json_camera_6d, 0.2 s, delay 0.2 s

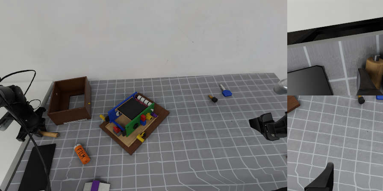R 314 58 388, -6 12 99, 98 -18 8, 91. L -421 151 657, 3 68 73, 16 -73 67, 17. Camera 597, -3 -66 -75
{"right": {"position": [0.314, 0.058, 0.388], "rotation": [-0.191, -0.975, 0.110, 0.980, -0.182, 0.085], "gripper": 0.091}, "left": {"position": [-0.421, 0.151, 0.657], "rotation": [-0.987, -0.098, 0.126, 0.157, -0.728, 0.667], "gripper": 0.017}}

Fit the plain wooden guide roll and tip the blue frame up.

{"right": {"position": [0.314, 0.059, 0.388], "rotation": [-0.191, -0.975, 0.111, 0.980, -0.182, 0.085], "gripper": 0.090}, "left": {"position": [-0.392, 0.133, 0.635], "rotation": [-0.974, -0.144, 0.173, 0.222, -0.735, 0.640], "gripper": 0.000}}
